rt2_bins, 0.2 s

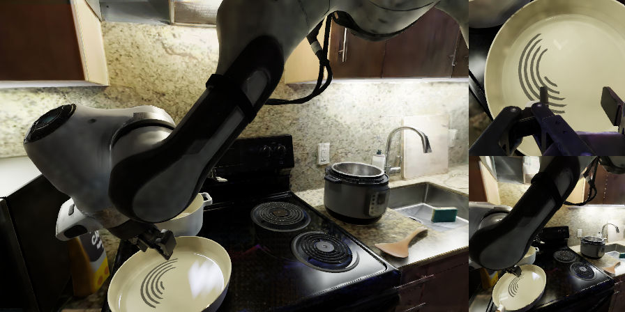R 465 395 208, 36 -32 -88, -76 -65 -7, 58. Camera -4 434 534, 86 -44 -26, -46 -89 -3

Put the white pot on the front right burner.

0 139 118 129 135 132 126 87
